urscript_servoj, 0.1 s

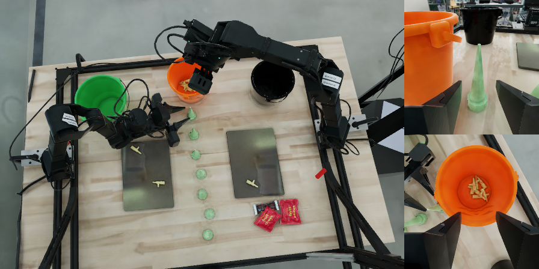R joints -29 118 114 -66 0 -1, 233 -46 192, 17 30 -94, 87 -48 0, 39. L joints 20 121 32 74 2 1, 143 28 57, 29 -92 -26, -95 -30 0, 39. Camera -194 -6 1035, 25 -2 -97, -11 -99 -1
servoj([-0.5056, 2.0673, 1.9977, -1.1594, -0.0032, -0.0103]) # right
rq_move(129) # right
servoj([0.3445, 2.1058, 0.5564, 1.2888, 0.0304, 0.0095]) # left
rq_move(132) # left

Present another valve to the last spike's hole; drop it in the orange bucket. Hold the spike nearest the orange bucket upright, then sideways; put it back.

servoj([-0.5062, 2.0651, 2.0016, -1.1680, -0.0029, -0.0117]) # right
servoj([0.3433, 2.0756, 0.5282, 1.2853, 0.0283, 0.0091]) # left
rq_move(128) # left
